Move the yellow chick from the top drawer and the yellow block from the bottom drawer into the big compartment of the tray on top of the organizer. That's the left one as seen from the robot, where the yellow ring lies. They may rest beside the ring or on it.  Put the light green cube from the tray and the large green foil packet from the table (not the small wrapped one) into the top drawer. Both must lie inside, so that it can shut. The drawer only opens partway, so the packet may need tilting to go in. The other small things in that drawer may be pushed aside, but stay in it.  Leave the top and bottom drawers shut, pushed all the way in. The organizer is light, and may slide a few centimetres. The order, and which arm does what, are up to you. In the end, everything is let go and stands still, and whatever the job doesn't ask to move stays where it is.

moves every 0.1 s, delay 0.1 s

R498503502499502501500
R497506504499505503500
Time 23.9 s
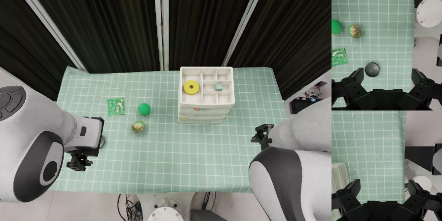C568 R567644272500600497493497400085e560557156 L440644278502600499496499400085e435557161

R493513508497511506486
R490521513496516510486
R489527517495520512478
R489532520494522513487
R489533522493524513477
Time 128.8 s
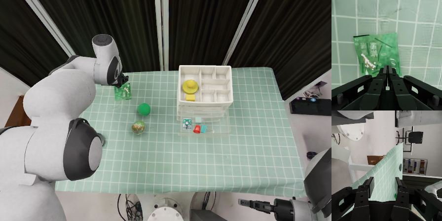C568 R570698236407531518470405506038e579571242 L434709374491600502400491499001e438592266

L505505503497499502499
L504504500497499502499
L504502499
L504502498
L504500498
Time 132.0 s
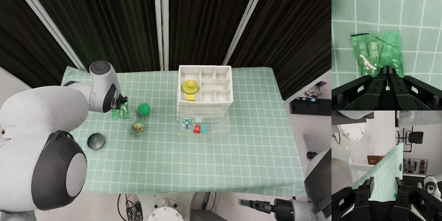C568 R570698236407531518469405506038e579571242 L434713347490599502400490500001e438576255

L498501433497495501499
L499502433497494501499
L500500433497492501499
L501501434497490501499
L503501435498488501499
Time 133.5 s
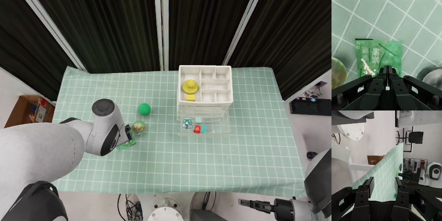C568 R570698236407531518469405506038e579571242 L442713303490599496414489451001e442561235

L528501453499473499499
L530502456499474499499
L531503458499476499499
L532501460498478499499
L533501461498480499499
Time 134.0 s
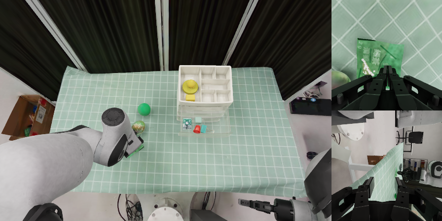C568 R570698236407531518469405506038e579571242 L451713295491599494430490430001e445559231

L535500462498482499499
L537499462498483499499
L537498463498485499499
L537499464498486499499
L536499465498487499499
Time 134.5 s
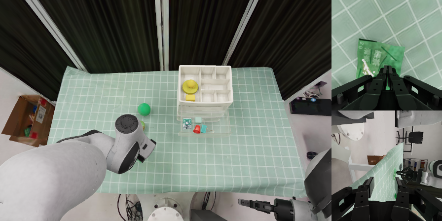C568 R570698236407531518469405506038e579571242 L463713288493600493445490417001e448558228

L536501467498487499499
L535502467498488499499
L535503468498489499499
L534503469498490500499
L534504471498490500499
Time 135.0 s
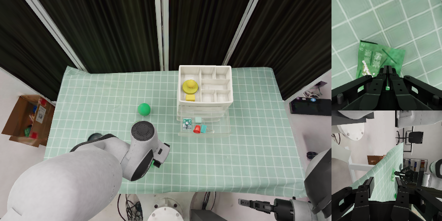C568 R570698236407531518469405506038e579571242 L477713282495600492455491411001e452558226

L534502472498490500499
L535502474498490500499
L536503475498491500499
L536504478498491500499
L536505479498491500499
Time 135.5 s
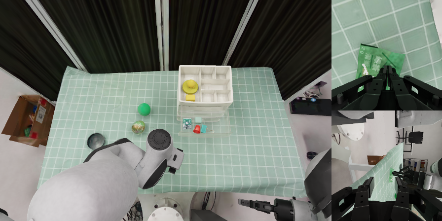C568 R570698236407531518469405506038e579571242 L492713275496600492464491407001e456558224

L535506480498491500499
L535507480498491500499
L535509479497491501499
L536509478497491501499
L536508477497491501499
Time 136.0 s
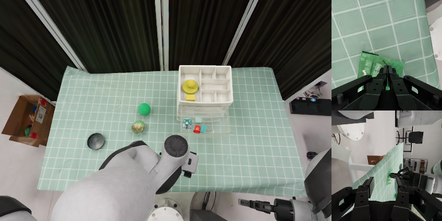C568 R570698236407531518469405506038e579571242 L504713271498600493470492405001e460559224

L536508476497491501499
L535507476496491502499
L534508476496491502499
L531506478496492502499
L524507480496493502499
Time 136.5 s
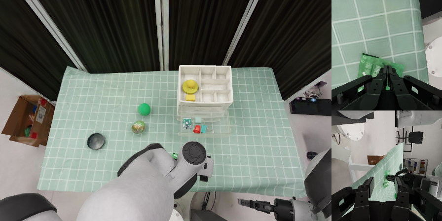C568 R570698236407531518469405506038e579571242 L518713267499600493478493403001e465561224

L519507482496494502499
L515507483496494502499
L512507484496495502499
L511507484496495503499
L509506484496496503499
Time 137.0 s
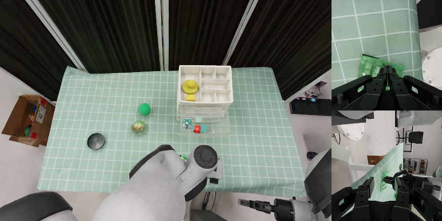C568 R570698236407531518469405506038e579571242 L526713264500600493482493402001e469562224

L506506485496496503499
L505507485496497503499
L505507486496496502499
L506507485496496502499
L505507486496497502499
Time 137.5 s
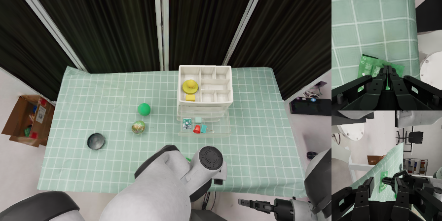C568 R570698236407531518469405506038e579571242 L530713263500600493485493401001e470563224

L502507486496497503499
L500507487496497503499
L499507487497497503499
L498507488497498502499
L500500500500500500499
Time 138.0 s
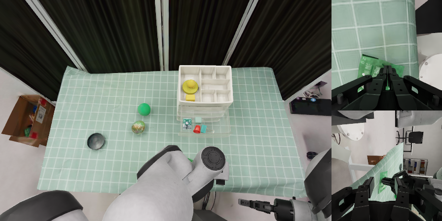C568 R570698236407531518469405506038e579571242 L532713262500600492486492401001e471563224

L500500500
hold
hold
L498501498
L497501498
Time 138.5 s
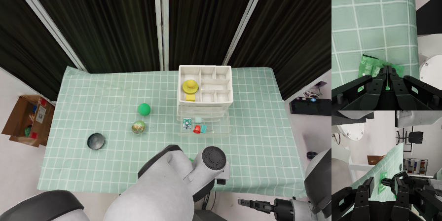C568 R570698236407531518469405506038e579571242 L532713263501600493486493401001e471563224

L497501498
L497501498
L497500498
L497500498
L497500498
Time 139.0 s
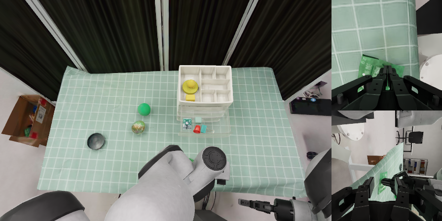C568 R570698236407531518469405506038e579571242 L532713263500600493485493401001e471563224

L497500498
L497500498
L497500498
L497492498
L497484499
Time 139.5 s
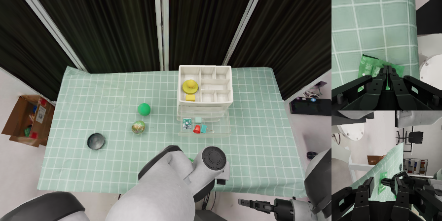C568 R570698236407531518469405506038e579571242 L532713263501600493485493401001e472563223

L489482507502501501499
L480481514503503501499
L474483518505504501499
L471485518505504501499
L475487515505504501499
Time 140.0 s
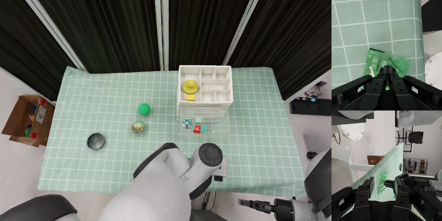C568 R570698236407531518469405506038e579571242 L530712266501600494484495401001e470562223

L481493511504504501499
L485497509504503500499
L489498506503503500499
L492500504503502500499
L494502503503502500499
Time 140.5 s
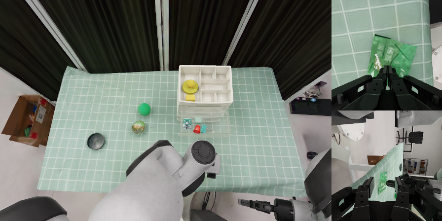C568 R570698236407531518469405506038e579571242 L524711270499600497482497402001e468562223

L496504503
L497504503
L498506503
L498507503
L498506503
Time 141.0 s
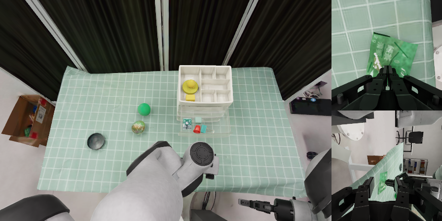C568 R570698236407531518469405506038e579571242 L523713270499600498481498402001e469562223

L499504503
L498504503
L498504503
L498504503
L498504503
L498504503
L498504502
L498504502
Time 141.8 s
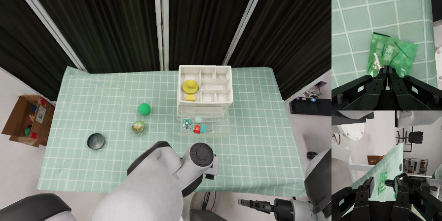C568 R570698236407531518469405506038e579571242 L523713270500600499480499402001e469562223

L501504498500497500499
L504504494500495500499
L508504491500493500499
L511504487500492500499
L514504483500492500499
L516504480500492500499
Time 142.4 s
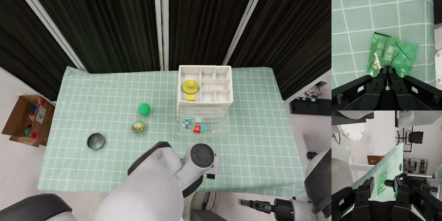C568 R570698236407531518469405506038e579571242 L524713270500600499485499401001e470562223

L516504479500492500499
L516504480500492501499
L515504481500491501499
L514504482500491501499
L514504482500491501499
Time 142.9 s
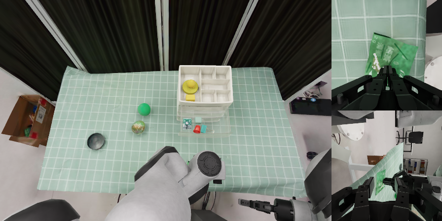C568 R570698236407531518469405506038e579571242 L529713264500600500493500400001e471562221

L513504484500492501499
L511504487500494501499
L510504489499494501499
L509504490499494501499
L509504490499494501499
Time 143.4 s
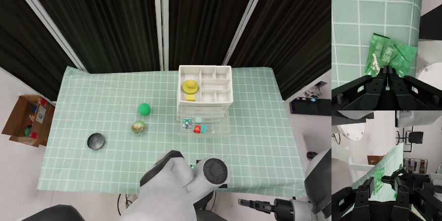C568 R570698236407531518469405506038e579571242 L532713260500600500500500400001e473562219

L509504491499495501499
L510504490499495501499
L511504489499495501499
L509504491499495501499
L508504492499496501499
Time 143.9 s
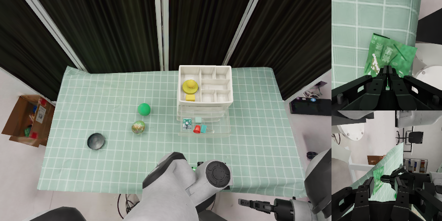C568 R570698236407531518469405506038e579571242 L534713258500600500504500400001e473563219

L506504494499497501499
L505504496
L504504496
L504504496
L504503496
L504503496
L504503496
L504503496
L504503496
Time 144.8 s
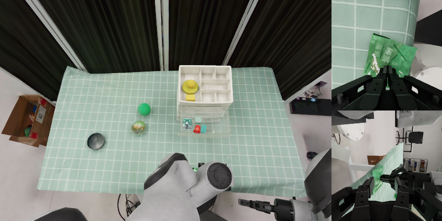C568 R570698236407531518469405506038e579571242 L535714257500600500505500400001e474563218

L504503497
L504501498
L502500499
hold
hold
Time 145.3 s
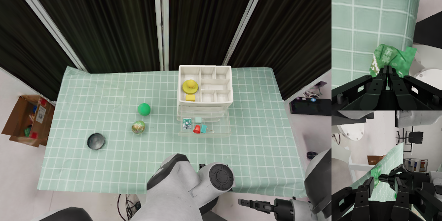C568 R570698236407531518469405506038e579571242 L536714256500600500507500400001e475563218

hold
hold
hold
hold
hold
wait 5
